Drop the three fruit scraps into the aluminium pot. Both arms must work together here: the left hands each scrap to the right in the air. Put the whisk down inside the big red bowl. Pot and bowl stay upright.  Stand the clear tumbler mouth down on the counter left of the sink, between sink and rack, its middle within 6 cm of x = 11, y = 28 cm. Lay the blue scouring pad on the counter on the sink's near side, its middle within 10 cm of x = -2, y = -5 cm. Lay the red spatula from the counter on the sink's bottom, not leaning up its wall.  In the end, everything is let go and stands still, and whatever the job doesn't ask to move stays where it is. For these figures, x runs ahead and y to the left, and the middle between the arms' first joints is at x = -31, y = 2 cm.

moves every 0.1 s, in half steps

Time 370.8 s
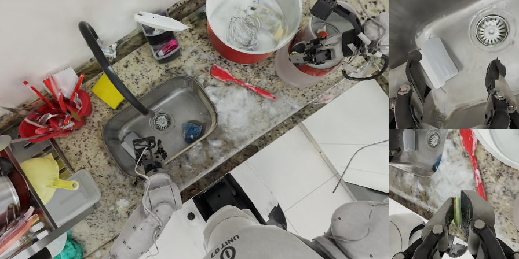C587 R566633309432573506556546569007e647596238 L455693252466568565594525524071e433648144

R552494540511504497500 L464532504496478498500
R563492548512506495500 L459538506495476497500e538536504
R543496531506504496500e501482494 L473526504495484497500e540538496
R543498531508504497500e501480494 L476528499494484495500
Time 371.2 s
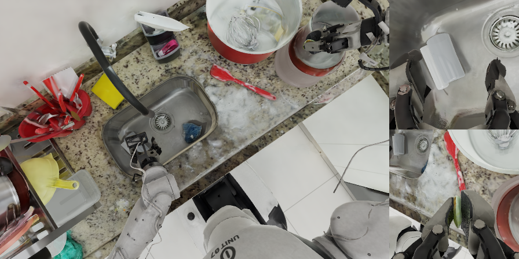C587 R575631316433573513557540571007e647594237 L448698253458570558590524536071e438653146

R558508536510504494500 L470530501494480495500
R568510544510506494500 L463534501493476496500
R546510528505504496500 L476522503495484497500e537526507
R544516527505504494500 L480518503495484497500e544530507
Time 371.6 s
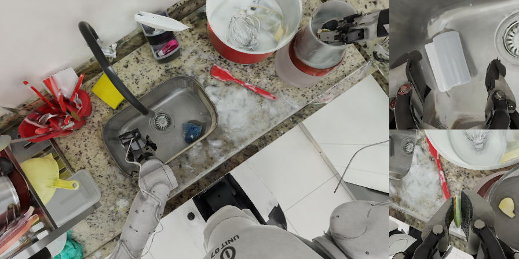C587 R585631323436574520560533573007e648593237 L442703253453573549585524546071e443656148

R555522533508504493500 L483530498493478492500
R563526539510506494500 L478532500492476494500
R544522525505504496500 L483518503495486497500
R539528520503502495500 L489512503496488498500e541520512
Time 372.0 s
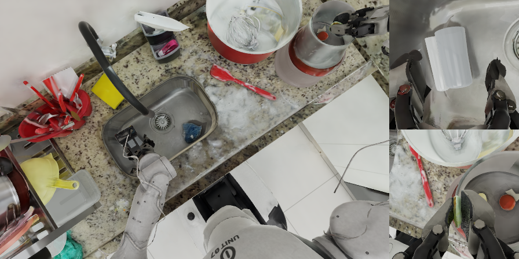C587 R594633329438574526563526573007e647593237 L439708253449576540580524556071e448659152

R541534521504502493500 L491514500496484498500e553524511
R541538521504504493500 L500524496494484495500
R532532516503502495500 L496518495496486495500
R526528511 L494510499496490498500e536512509
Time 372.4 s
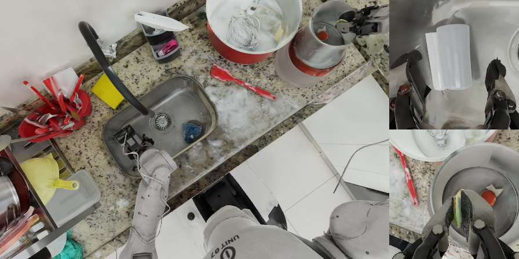C587 R601637334441575530564521574007e647594237 L437711253447578533574525562071e455662155

R520526508501502498500 L496506500498492499500e544516507
R517526506 L506514496497492496500
R516524504498500495500 L502510496497494496500
R515520506 L500506500e534510504
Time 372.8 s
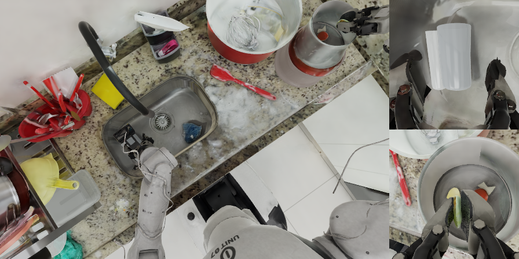C587 R604640335442575531565519574007e647594238 L437712253446579529572525565071e461664156

R512518504501500498500 L497504501498496499500e543512504
R513518502e500496500 L505510496497494496500
R515520501498502495500 L502508496499494497500
R511516501 L499504497e532508503
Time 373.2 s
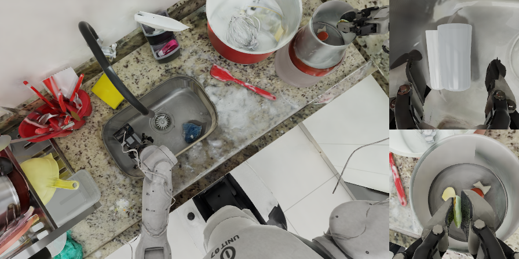C587 R605642336443575533565518574007e647595238 L437713253446579527570525567071e466665157

R507510499 Le530506502
R505510498 L504506497
R505510498
R504510497
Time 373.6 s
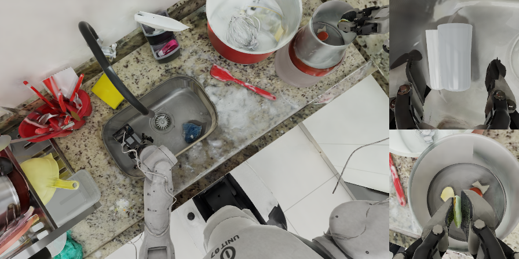C587 R606642336443575533566518573007e647595238 L437713253446580527570524567071e469666156

R504510497
R503508499
R503504499
hold
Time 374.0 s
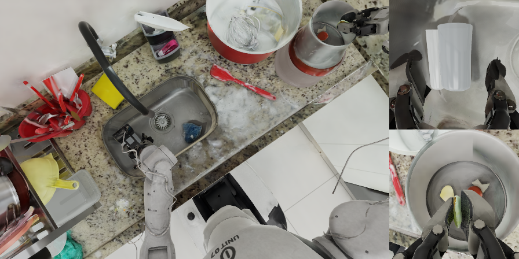C587 R606643336444576532566518573007e647595238 L437713253446580527570524567071e470666157

hold
hold
R500502500500500500535 L502520492493498496493
R500500500500500500535 L505540482489496490493
R500500500500500500524 L505548478488494487495
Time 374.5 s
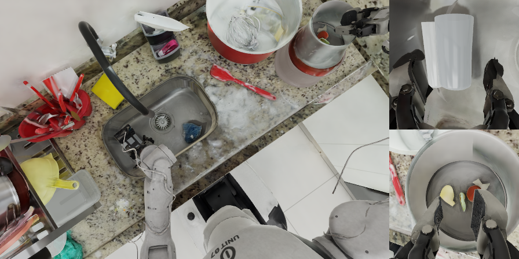C587 R606643336444576532566518573037e647595238 L438719250449583522570525567066e471666157

R500500500500500500506 L503548477488494489500e530502511
R480490492501496498500 L506540480488494489500e534502513
R461480484503494495500 L512534481490494488500
R444470478505494491500 L506522485493496492500
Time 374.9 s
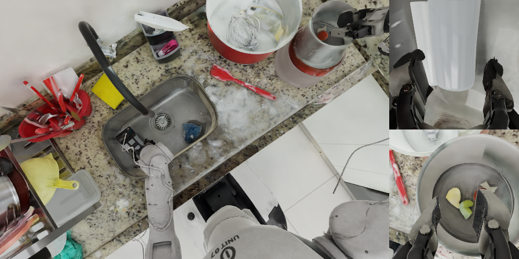C587 R601642334445578531565516574040e647594238 L439726247454588514569525568065e475666159

R437466474506492492500 L506518488493498492500
R433466473506490492500 L505516489494498495500
R433474473506492492500 L505512491494498495500e514500507
R430478471506492492500 L505512491495498493500e516500508
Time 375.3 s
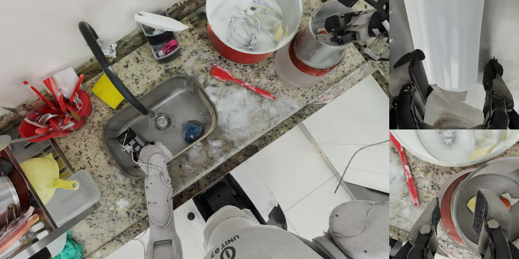C587 R589638328449581530562510578040e647592236 L440729245458590510569525567065e476666160

R429480468506492492500 L507514490495496493500
R453482478506494496500 L505512491496498495500
R453498478505492496500 L504508493496498498460
R446508474505494494500 L502508492498498499460
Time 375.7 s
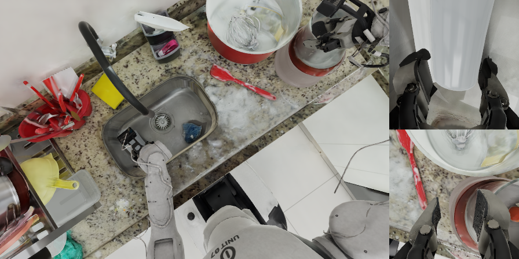C587 R579637324452582531559504580040e647592237 L440729245459591508569525568054e477665161

R431510464505492494500 L502508492498498499460
R453508474503494495500 L502508492498500499460
R455516475503494495500 L502508492498500499460
R449526472505494494500 L502508492
